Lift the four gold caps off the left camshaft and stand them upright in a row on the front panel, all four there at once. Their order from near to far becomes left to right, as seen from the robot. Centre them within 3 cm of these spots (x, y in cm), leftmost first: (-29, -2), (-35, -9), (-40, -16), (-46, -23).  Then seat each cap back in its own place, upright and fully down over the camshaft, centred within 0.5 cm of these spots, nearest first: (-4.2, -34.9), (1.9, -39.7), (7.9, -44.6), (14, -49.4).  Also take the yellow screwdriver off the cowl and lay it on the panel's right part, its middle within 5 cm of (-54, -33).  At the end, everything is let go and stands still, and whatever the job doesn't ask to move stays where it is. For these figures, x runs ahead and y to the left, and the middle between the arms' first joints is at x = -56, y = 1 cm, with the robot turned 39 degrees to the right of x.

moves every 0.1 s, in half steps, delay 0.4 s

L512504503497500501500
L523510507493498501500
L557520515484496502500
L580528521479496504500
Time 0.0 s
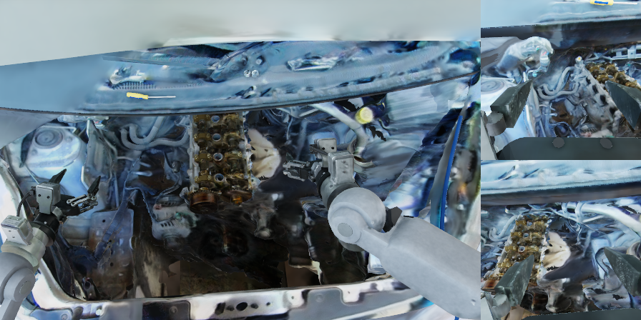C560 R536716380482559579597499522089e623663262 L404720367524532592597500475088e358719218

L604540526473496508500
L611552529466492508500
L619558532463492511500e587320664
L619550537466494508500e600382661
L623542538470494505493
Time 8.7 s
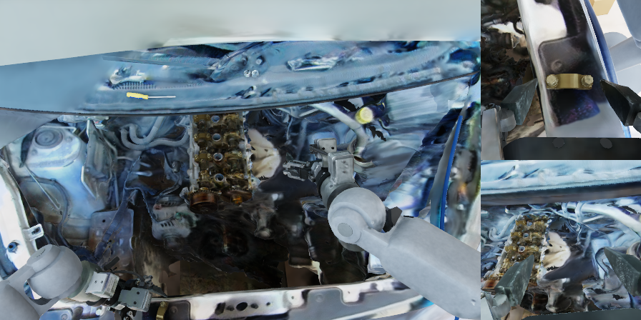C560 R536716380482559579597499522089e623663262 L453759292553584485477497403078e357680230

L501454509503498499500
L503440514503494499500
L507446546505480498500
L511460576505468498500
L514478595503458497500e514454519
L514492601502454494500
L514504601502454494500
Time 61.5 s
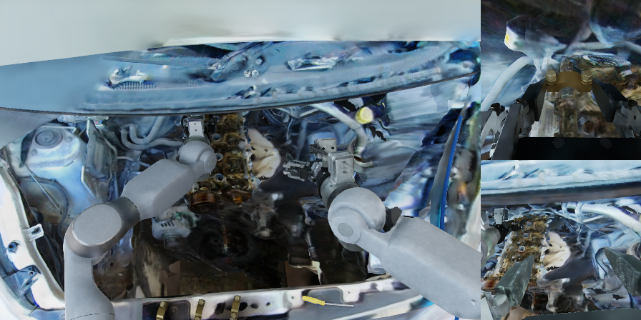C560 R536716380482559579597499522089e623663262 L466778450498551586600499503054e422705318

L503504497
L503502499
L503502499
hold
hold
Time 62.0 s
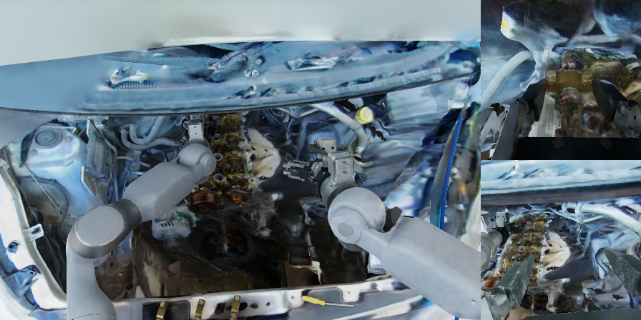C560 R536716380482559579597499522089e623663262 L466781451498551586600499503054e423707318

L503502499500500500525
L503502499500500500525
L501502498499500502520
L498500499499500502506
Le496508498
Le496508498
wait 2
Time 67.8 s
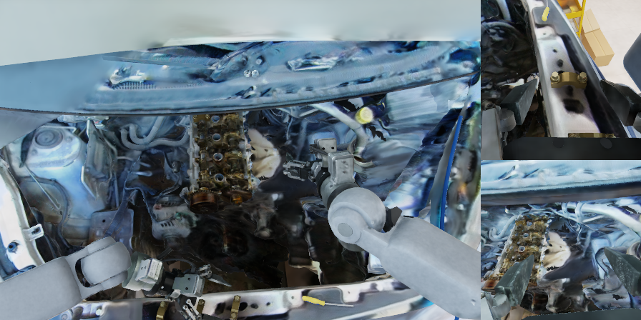C560 R536716380482559579597499522089e623663262 L493752296578560482477500403078e361682260

L505508498500502500460
L503504499500502500460
L499500502500500500468
L498500504500498500484
L498500504500500500484
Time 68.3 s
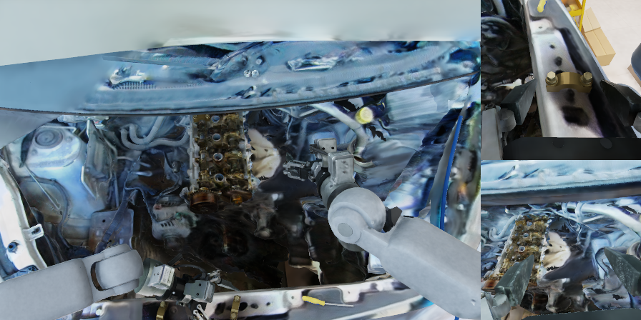C560 R536716380482559579597499522089e623663262 L498759294578560481477500403069e364682266

L499500502500500500484
hold
hold
hold
hold
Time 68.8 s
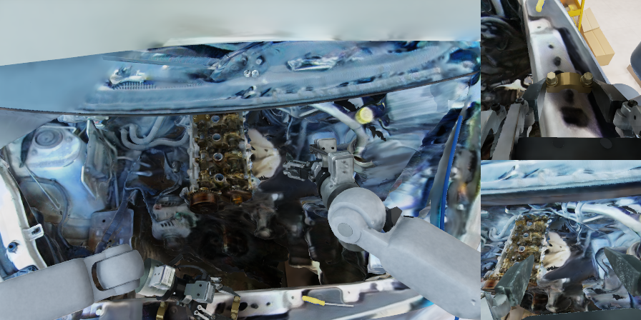C560 R536716380482559579597499522089e623663262 L498759295578560481476500403054e364682266

L499486502
L499472502
L499450508500496500490
L498436514500494500490
L490444546503478499490
L479458576503464499490
L473478595500456500490
L473488601500452500490
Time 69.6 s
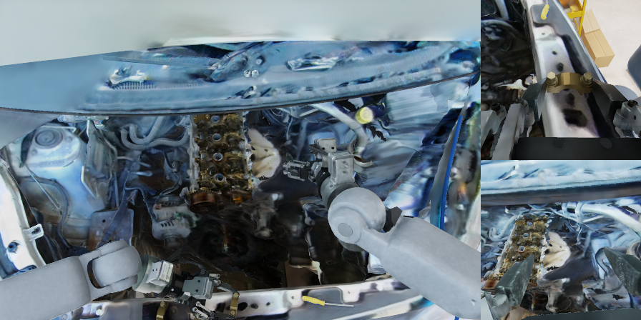C560 R536716380482559579597499522089e623663262 L497751296578560483479498402054e363681263

L469498606502450501490
L469502604502450501490
L473506601500452500490
L474508598500452500490
L473508601500452500490
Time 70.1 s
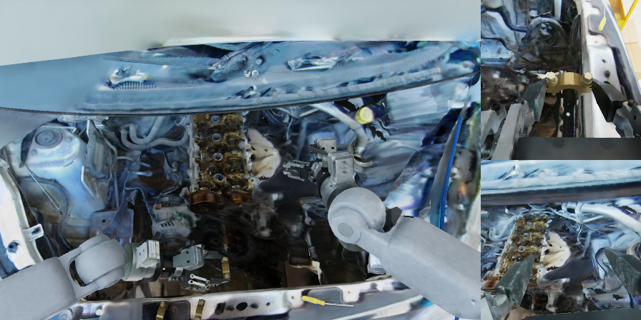C560 R536716380482559579597499522089e623663262 L490746321578560515520499402054e360681257

L473508601500452500490
L472506603501452498490
L474506604501452498490e538472566
L475510607500452500490e547472578
L473514610499452502490
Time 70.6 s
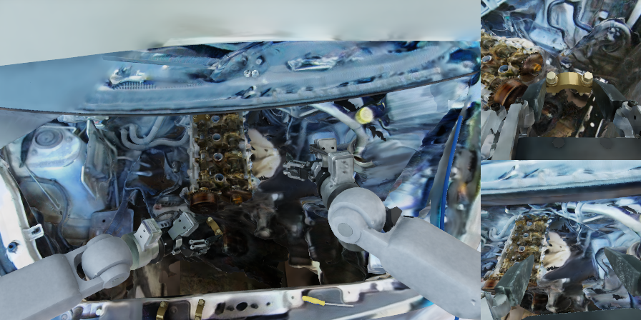C560 R536716380482559579597499522089e623663262 L482748347563560549562499421054e363680263

L475518615500456500490
L478522621502458501490
L478532625500462500490
L482538625501466498490
L480544630501468498490
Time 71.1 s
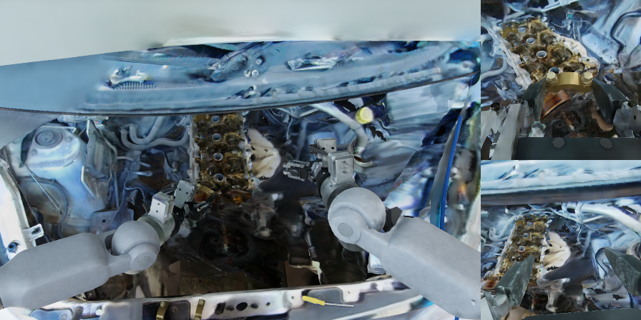C560 R536716380482559579597499522089e623663262 L475751374537560571589499454054e375676281

L483550629500470500490
L479550632502470501490
L479550632503472499490
L479548617501474498490
L480544604501476498490
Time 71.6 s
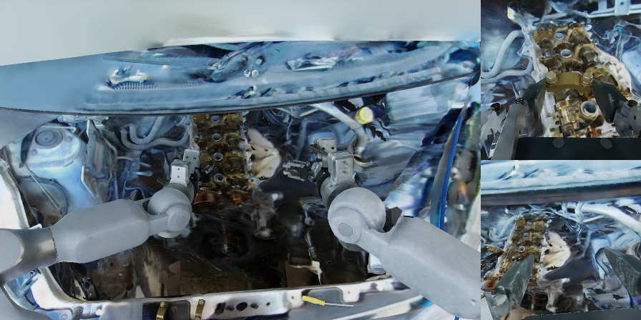C560 R536716380482559579597499522089e623663262 L471762404514561578598499482054e392682301

L487534568500486500490
L492528540500494500490
L495512517
L500504506
hold
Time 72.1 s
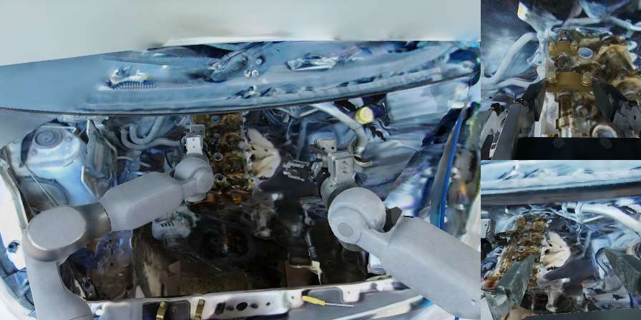C560 R536716380482559579597499522089e623663262 L468774430499560580600499501054e409692313

hold
hold
hold
hold
hold
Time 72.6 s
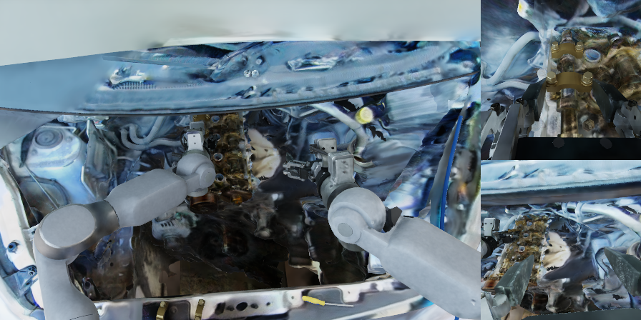C560 R536716380482559579597499522089e623663262 L467776432499560580600499502054e412695315

hold
L501510498
L501518498
L499528497
L499528497
L498520499500498500505
L501512498e496520500
L498504499e494516500
L498504499
hold
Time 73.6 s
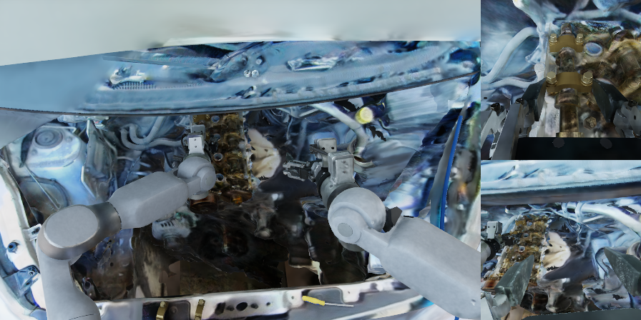C560 R536716380482559579597499522089e623663262 L467780431498560580600499502054e412697315

hold
hold
hold
L498502499500500500525
L498500499500500500525
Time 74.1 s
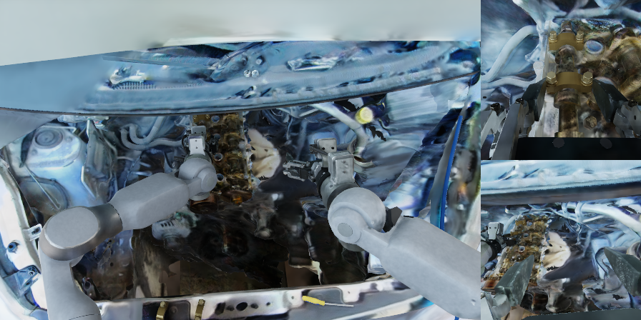C560 R536716380482559579597499522089e623663262 L468781432498560580600499503054e412699315

L498500499500500500520
L501500498500500500506
hold
hold
hold
hold
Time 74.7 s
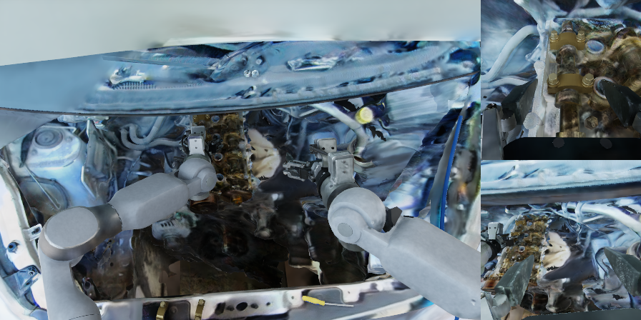C560 R536716380482559579597499522089e623663262 L467781432498560580600499503078e412698315

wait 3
L500486500
L500474500
L502454494500502500500
L502444486500504500500
L506442448500512500500
L510446413500520500500
L518450384500526500500e410460445
L521452372500530500500e410462436
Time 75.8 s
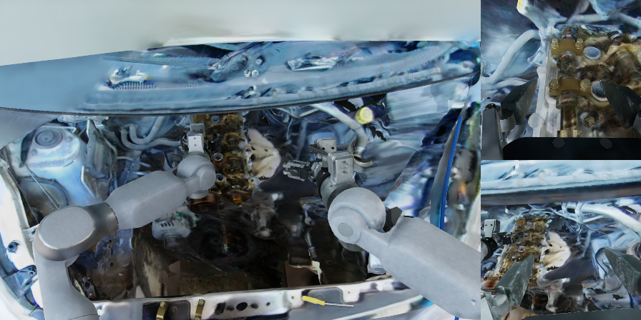C560 R536716380482559579597499522089e623663262 L467773430499560580600500502078e407694312

L523454367498530499500
L521450366498530499500
L520456365499534502500
L516460368499536502500
L512470368497540501500
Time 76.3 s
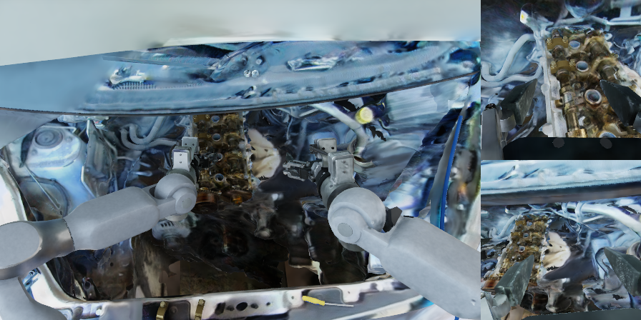C560 R536716380482559579597499522089e623663262 L468760405514560579598499483078e389685299

L510472372497544503500
L503482378498546506500
L504486382498548504500
L499492384496548505500
L497492388496548505500
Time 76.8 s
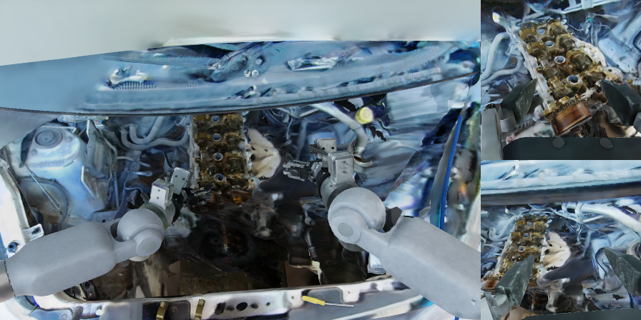C560 R536716380482559579597499522089e623663262 L471751373539561569587500451078e370680276

L497492393496548505500
L497494394496548505500e483508428
L497492394498548506500e489504439
L494492396498548506500
L497492394496550505500
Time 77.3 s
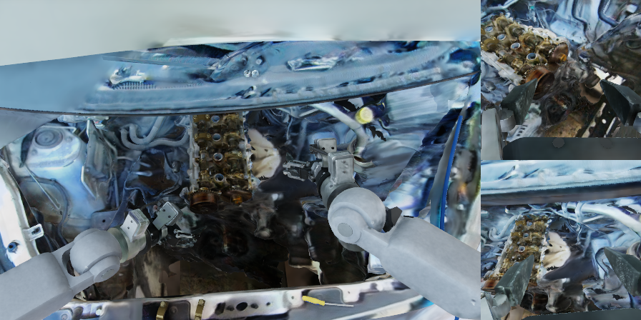C560 R536716380482559579597499522089e623663262 L471748344562565544557502418078e359685252

L498492397496550505500
L496496401498548506500
L494500400498548506500
L497510408498542504500
L499516419498536504500
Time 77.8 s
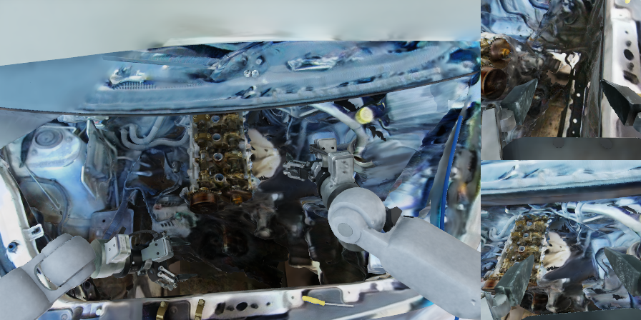C560 R536716380482559579597499522089e623663262 L471746316572569510513501401078e356687240

L499522445497524503500e503486508
L499526471497514501500e502486510
L498518488
L498506495
hold
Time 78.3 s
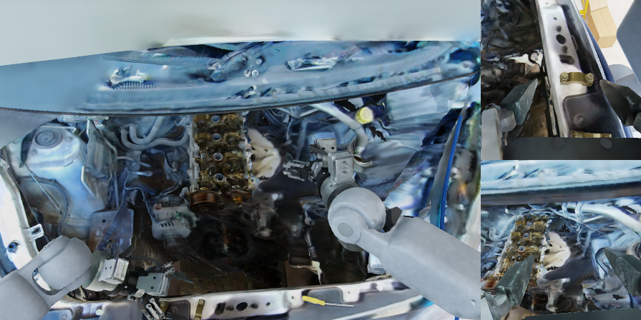C560 R536716380482559579597499522089e623663262 L471749295568571485479499402078e356688239

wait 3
L506512496
L513522495
L522534490
L528542490
L522534490
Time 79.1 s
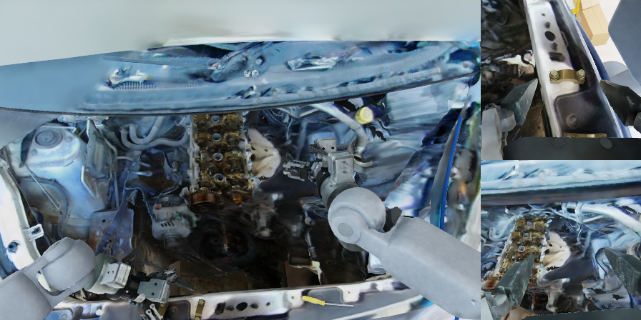C560 R536716380482559579597499522089e623663262 L471751294568571483477499403078e356686241

L513522490
L506508496499500502460
L503502499499500502460
L500500500500500500468
L500500500500500500484
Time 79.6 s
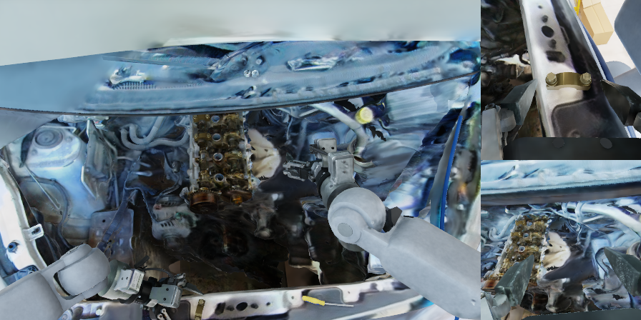C560 R536716380482559579597499522089e623663262 L476759293568571483477499403078e357684245

L500500500500500500484
L500500500500500500483
hold
hold
hold
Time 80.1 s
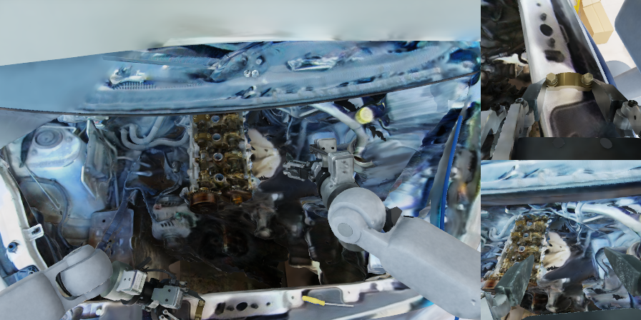C560 R536716380482559579597499522089e623663262 L476759292567572483477499403054e357683246

hold
L500486500
L500472500
L500450511501496498490
L501438518501492498490
L497446555503478499490
L495460585504464502490
L493478605502454501490
L493490610502452501490
L492500612502450501490
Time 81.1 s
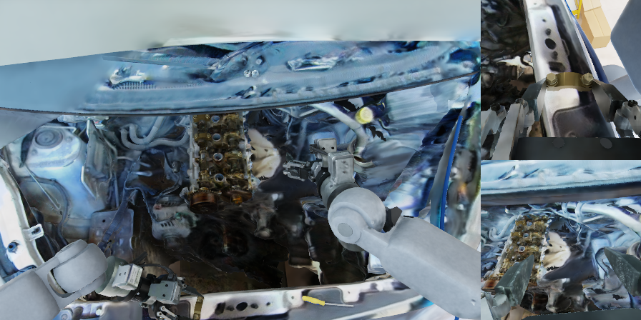C560 R536716380482559579597499522089e623663262 L476748296569571487484497401054e357683244

L491506609502450501490
L492508607500452500490e521452537
L492510607500452500490e530438547
L488510612501450503490
L489510610499450502490
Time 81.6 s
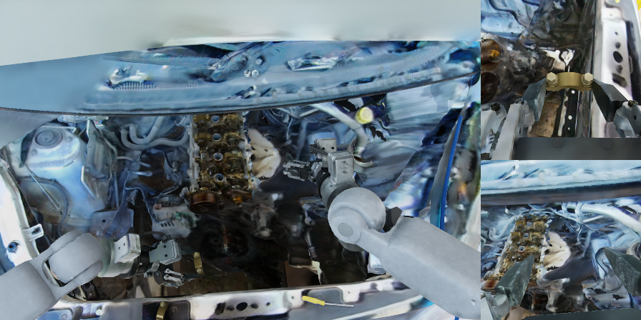C560 R536716380482559579597499522089e623663262 L475746323567572519528499404054e359679247

L493508610499452502490
L493508610502452501490e557448580
L494510612502452501490e565454584
L490516611499450502490
L493522616502452501490
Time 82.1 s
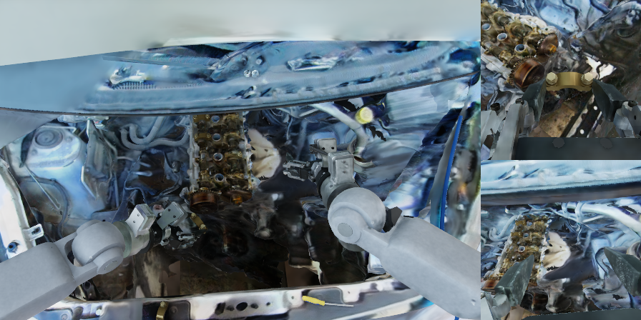C560 R536716380482559579597499522089e623663262 L473748350552572545567498426054e368668262

L494528617502454501490
L491542615500456500490
L492548618500458500490
L489562615500458500490
L489568615502460501490
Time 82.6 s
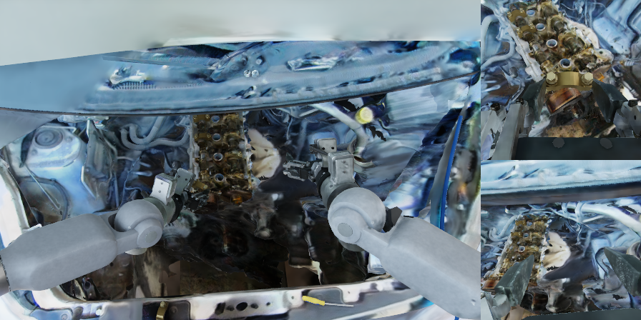C560 R536716380482559579597499522089e623663262 L471753377528572564592498461054e385662284

L489566599502468501490
L489560589501472498490
L490544561501482498490
L493530538502490501490e510550522
L495514517e496532509
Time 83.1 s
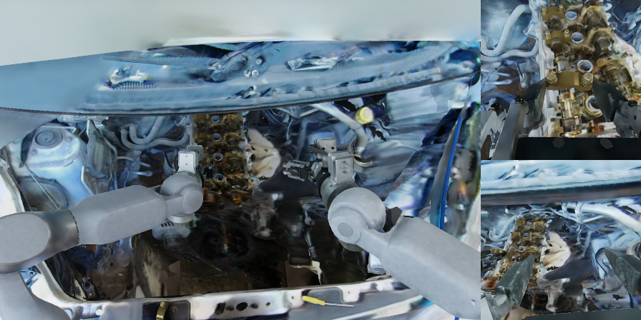C560 R536716380482559579597499522089e623663262 L470769403505572569600499494054e403670304

L500508504
L497498503
L497496503
L497496503
L498498504
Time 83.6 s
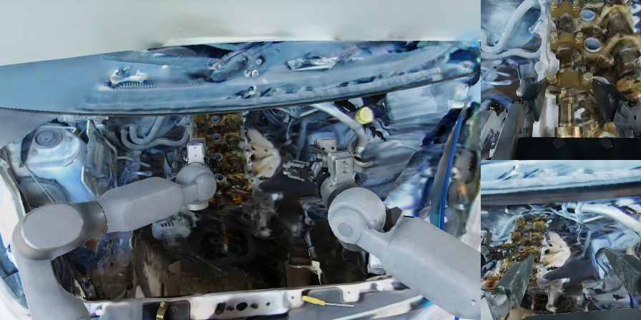C560 R536716380482559579597499522089e623663262 L469776411499572569600499502054e410679311

hold
hold
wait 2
L501510498
L501520498
L500526496
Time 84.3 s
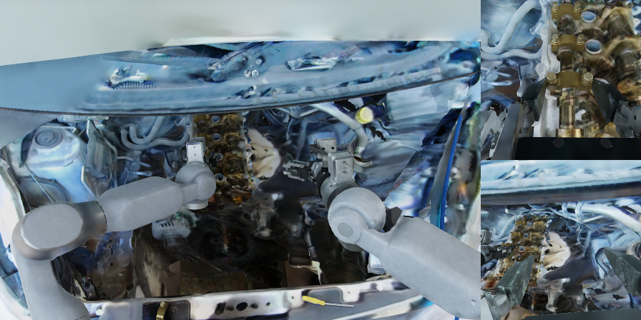C560 R536716380482559579597499522089e623663262 L469776412499572570600499503054e410680311

L499528497
L500518500500500500505e492524503
L501512498e490522502
L501506498
hold
hold
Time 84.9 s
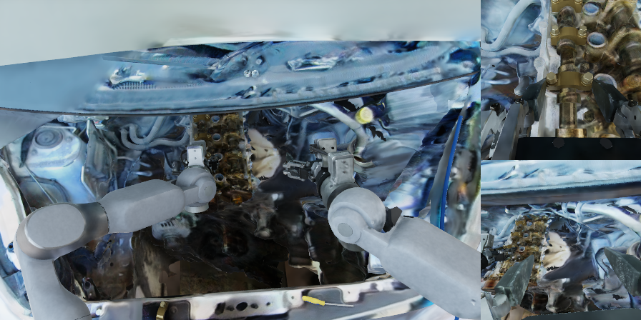C560 R536716380482559579597499522089e623663262 L469780412499571570600499503054e410682312

hold
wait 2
L500500500500500500525
L500500500500500500525
L500500500498500499520
L500500500498500499506
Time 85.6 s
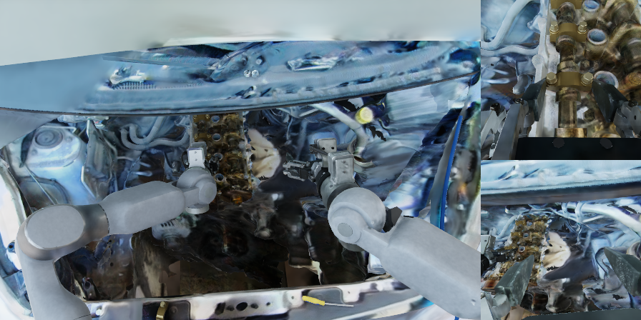C560 R536716380482559579597499522089e623663262 L469781411499571570600499503054e409685312

hold
hold
hold
hold
hold
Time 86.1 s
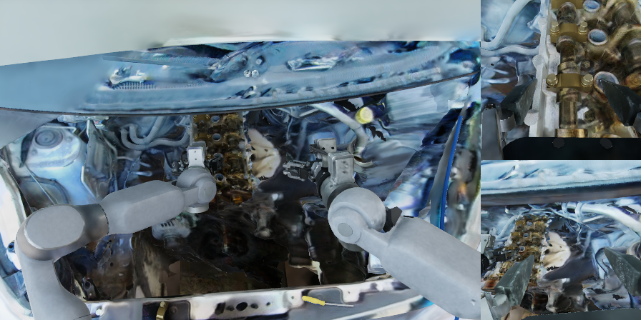C560 R536716380482559579597499522089e623663262 L469781411499572569600498503078e408684311

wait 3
L500486500
L500472500
L500452494502502501500
L500442485502506501500
L501434451500518500500
L504432419500528500500
L505432396500536500500
L507436384499540502500
L500442381499540502500
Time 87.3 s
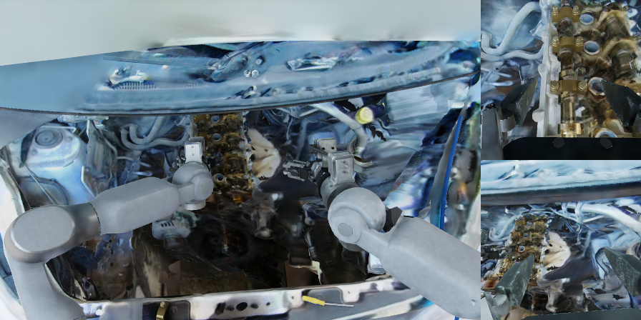C560 R536716380482559579597499522089e623663262 L468770408503572570600498498078e402678306

L498450380499544502500e410484399
L490464379497546503500e412498394
L485472381496546505500
L481480384498546506500
L478488387498548506500
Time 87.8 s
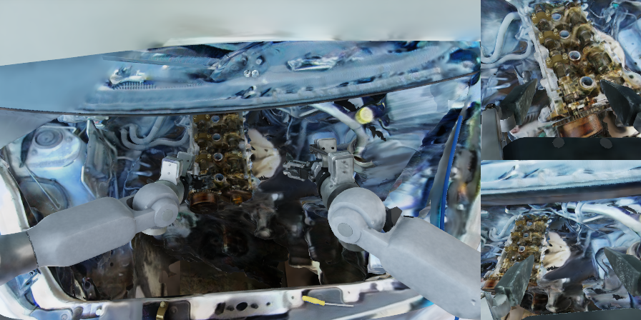C560 R536716380482559579597499522089e623663262 L468753382526572565593499464078e382669285

L474494387495548507500e455510395
L472494391495546507500e466506399
L471492393497546507500
L471494393496548505500
L473492393496548505500e482520423
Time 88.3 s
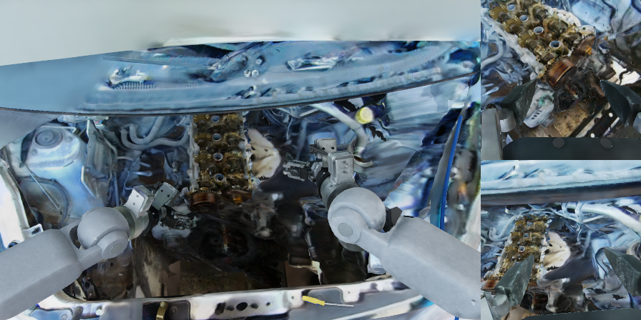C560 R536716380482559579597499522089e623663262 L463748353547575546569501427078e364672259

L472492395496546505500e491512433
L472494395497548507500
L474494396498548506500
L476496397498548506500
L476500397498548506500
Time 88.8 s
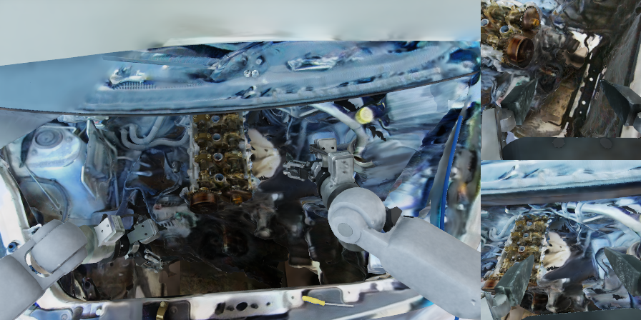C560 R536716380482559579597499522089e623663262 L456747326557580519531501405078e358679239

L478510408498542506500
L482516419498536504500e497524477
L490522446497524501500e499510487
L495526472499512502500
L498516488
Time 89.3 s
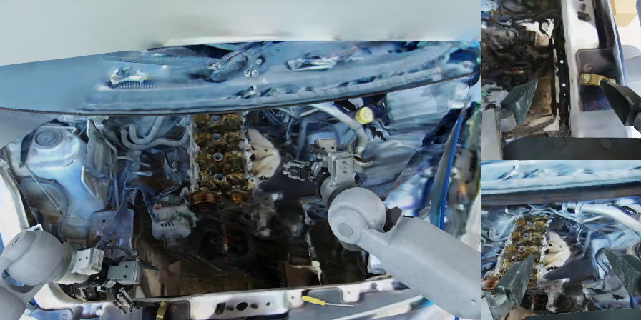C560 R536716380482559579597499522089e623663262 L449747300555583493489499401078e356687229

L503506493
hold
hold
hold
hold
